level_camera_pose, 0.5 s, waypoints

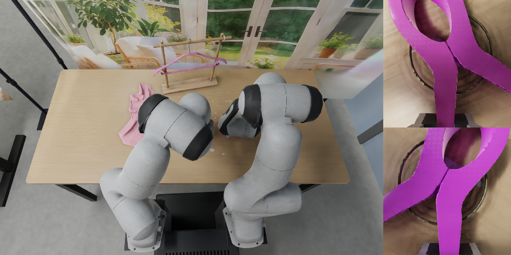R 261 1131 563, 0 100 0, 85 0 52, 12. L 20 1128 555, 0 100 0, 90 0 -44, 12. Camera 1154, 0 89 46, 100 0 0
R565783391500600500585500552012 L505782389500600500590500456012

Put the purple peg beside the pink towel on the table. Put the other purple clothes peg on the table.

R565783391500600500585500553008 L505782388500600500590500456007
